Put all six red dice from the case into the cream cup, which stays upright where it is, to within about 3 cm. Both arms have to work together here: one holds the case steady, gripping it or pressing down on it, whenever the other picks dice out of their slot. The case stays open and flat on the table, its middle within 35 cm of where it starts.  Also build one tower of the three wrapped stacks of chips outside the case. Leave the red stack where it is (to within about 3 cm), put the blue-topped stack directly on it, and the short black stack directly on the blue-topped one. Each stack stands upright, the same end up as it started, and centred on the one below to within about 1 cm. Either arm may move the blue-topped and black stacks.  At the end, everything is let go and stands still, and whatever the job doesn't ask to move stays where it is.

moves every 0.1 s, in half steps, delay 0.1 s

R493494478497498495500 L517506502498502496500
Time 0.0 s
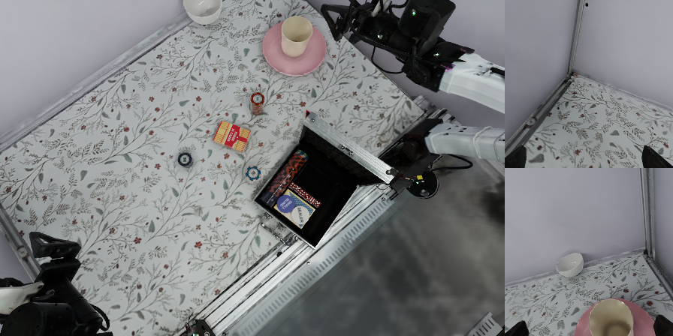C577 R546632375433516573574528561094 L394635239421526555551480583095

R484490457492496491500 L536510504497504492500
R478478428489494485500 L563518507495506485500
R474458411490494481500 L583520505494506479500
R477448404488496477500 L604526502491506474494
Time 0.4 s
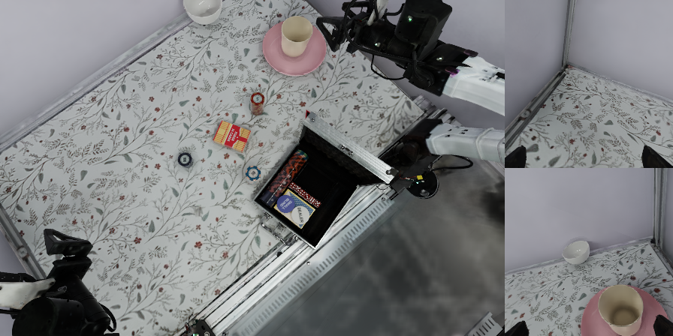C577 R543633367430524568572527564094 L400637241425531559555479581095

R484456402484498473500 L618530499489506470494
R490474399481502467486 L631534495488506465484
R492482396478502465486 L638540487486504461488
R496484391477504462480 L640544481483502462480
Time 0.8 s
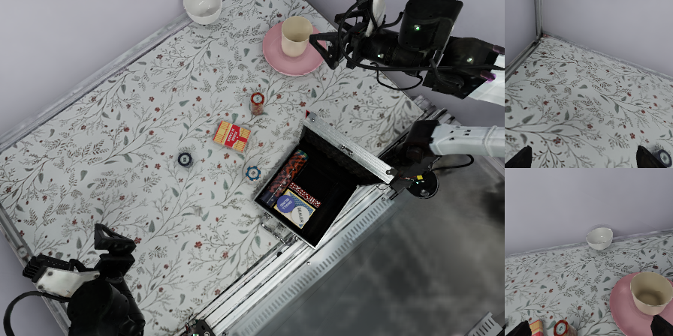C577 R535624348426534558567523571086 L422642244439544566562474574082

R499484394479504460489 L642546477483500462487
R501486392482506460482 L641550474482500463479
R505488393483506462489 L638550469483500464486
R506490389484508460482 L637542467486498464479
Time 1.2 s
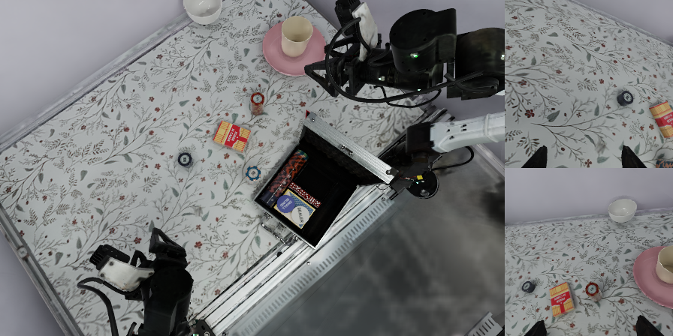C577 R528619324429554545563519575060 L453650244461563567565468569053

R507488387486508461488 L637534467490498465487
R508498377486508459479 L640530470493500465480
R511508372487506457486 L645530470493502465487
R517532377488508455480 L650530471492502464492
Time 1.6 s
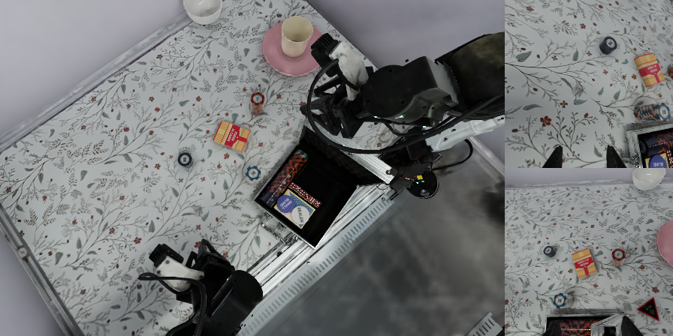C577 R524618303437569536561516578040 L474656241474572565565463567033

R521550384488508455488 L653528473490502462500
R532580396488510453491 L657528474491502461500
R538600395485508453500 L658530476491504461500
R544620398482506453500 L664528478494504461500
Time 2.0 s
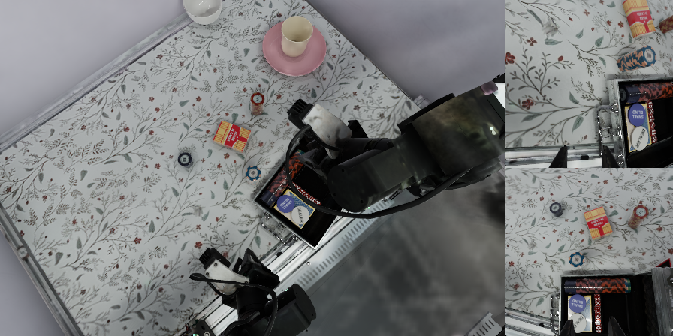C577 R524627281453584529562507578024 L498663236490579561563458565028

R544630398480506453500 L670528481496506459500
R552632418478506455500 L652526489497504461500
R556632432478504458500 L636526496499502465500
R569628457476502463500 L599528511499496473500
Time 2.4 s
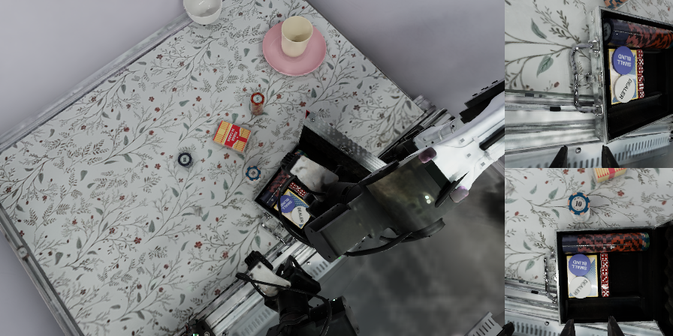C577 R530647267475594522562499578023 L521670232505582557560451564028

R579624470474502469500 L575530523501494480500
R567610487476500479500 L550528528502494486500
R546582492477500490500 L533524529502494489500
R517552493480500501500 L525514527504496490500
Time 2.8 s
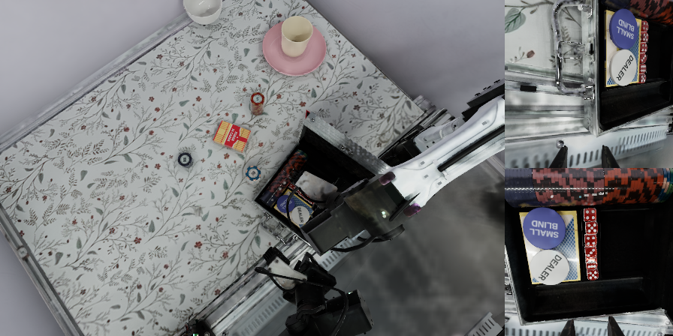C577 R542669265495599514562492578023 L531677233511582556555448565028

R501542496486500507500 L516508527504496493500
R494532500492500506500 L510504522504498495500
R492524506496500505500 L505500515
R492508506 L505498510
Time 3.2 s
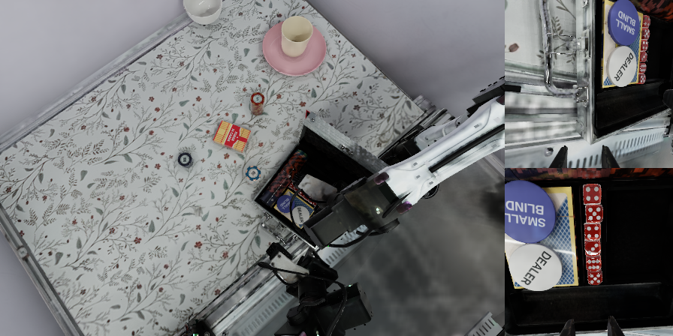C577 R544678263495600507562497578023 L534679236513581557552446566028

R495500506 L502498507
R501498508 L499498507
R504498511 L499498507
R506498511 L499498507
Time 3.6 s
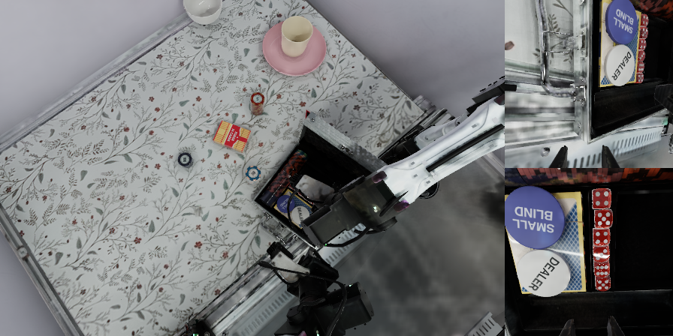C577 R543678263493600506562500578023 L534679236513581557552445566028

R506498511 L500498506
R508498512 L502498504
R506498511 L502496504
R505498510 L502494504
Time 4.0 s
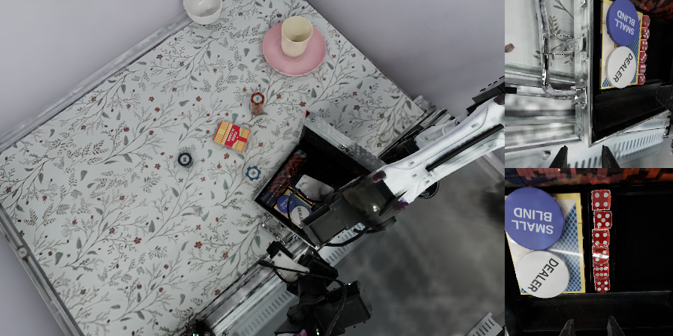C577 R543678263493600506562500578023 L534679237513581557552446566028

R503496505 L500496503
R503496503
R503496503
R503498503
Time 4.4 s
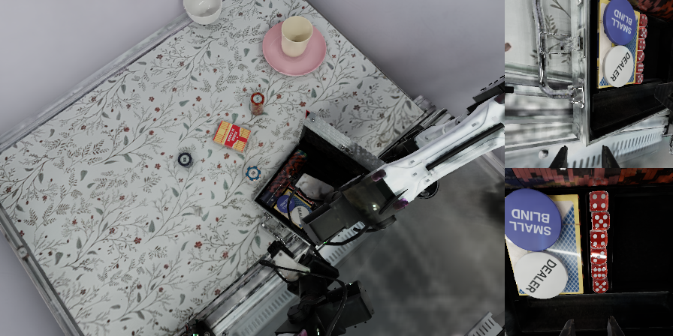C577 R543678264493600506562500578023 L534679237513581557553446565028

hold
hold
hold
hold
hold
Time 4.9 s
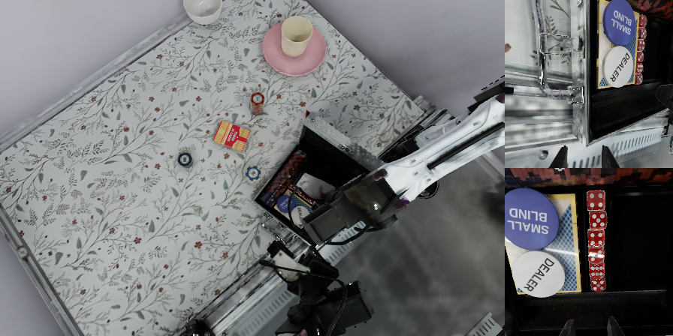C577 R543678264493600506562499578023 L534679237513581557553446565028

R499508504 L501514511
R501514508 L502528523
R499518510 L504540530
R495518509 L505548531
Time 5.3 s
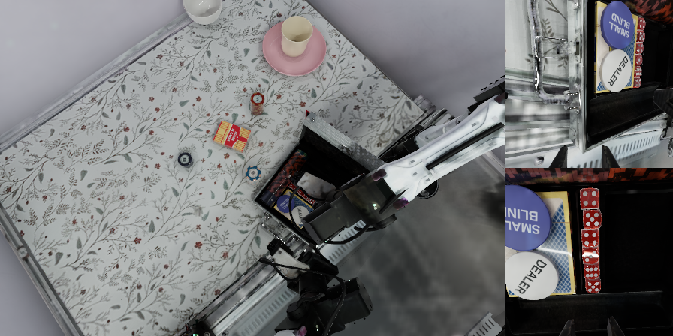C577 R545679265495600508562497578023 L534680239513581558552445565028

R488512505498500506500 L509540521
R486510501496500507500 L511530512
R486504498496500507500 L509518502
R484500497496500507500 L507512498
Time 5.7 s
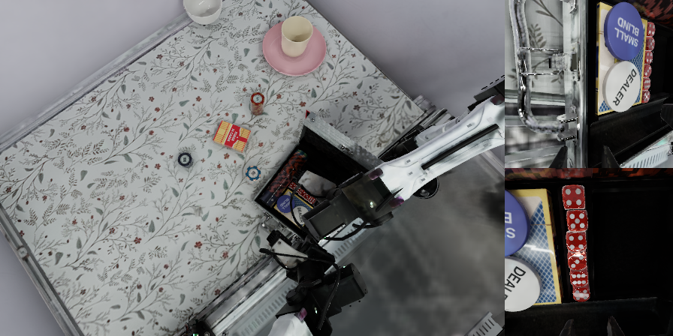C577 R546682267496600509562495578023 L534685244511580559552445565028

R484498497496500507500 L504510495
R484498497498500506500 L501512493
R487498497496500505500 L501512493
R487498497 L499512492
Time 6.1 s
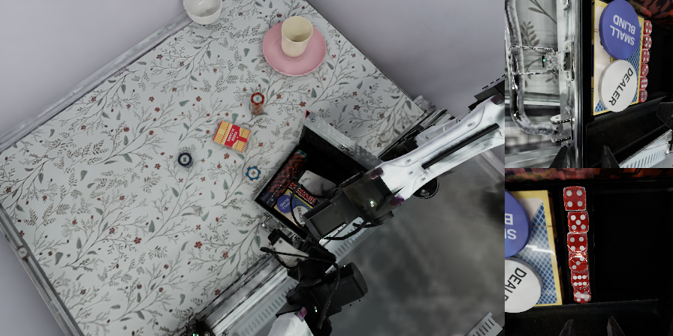C577 R545682267496600508562496578023 L535685244512580559552444565028

R487498497 L499512492
R491498495 L499512492
R494498495 L499510492
R497498495 L498508493
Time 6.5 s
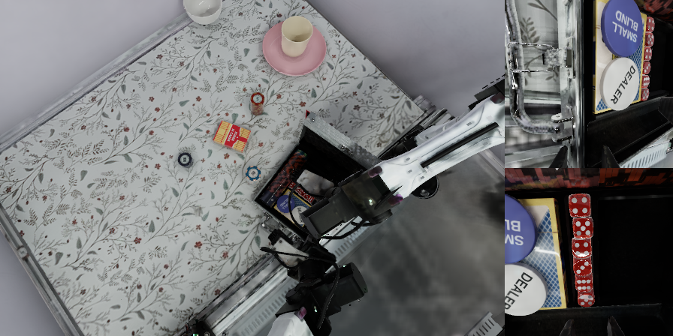C577 R544682267494600507562498578023 L535686243513580558552445565028

R498500496 L498504496
hold
hold
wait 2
R497510497 L498500499500498500484
